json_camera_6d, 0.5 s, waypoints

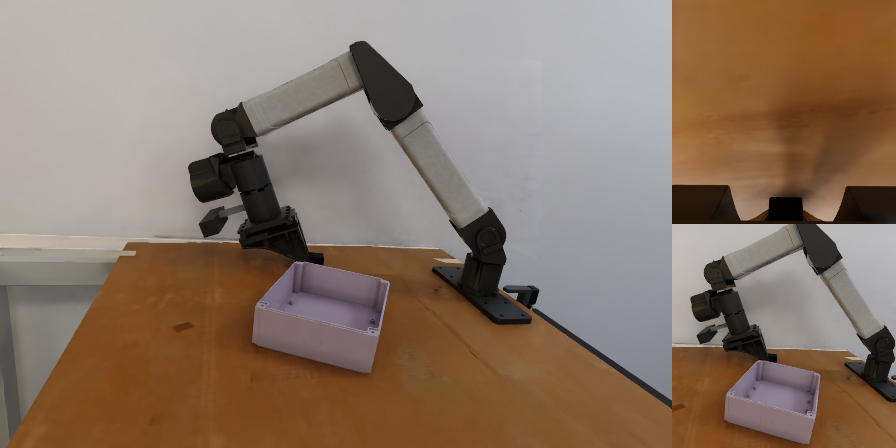R -55 57 695, 27 92 30, -10 -28 95, 22. Camera 271, 14 -95 -28
{"arm": {"position": [-0.055, 0.057, 0.695], "rotation": [-0.958, 0.288, -0.014, -0.098, -0.281, 0.955], "gripper": 0.022}}

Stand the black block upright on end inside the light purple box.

{"arm": {"position": [-0.046, 0.013, 0.660], "rotation": [-0.989, 0.088, -0.120, -0.141, -0.287, 0.947], "gripper": 0.000}}
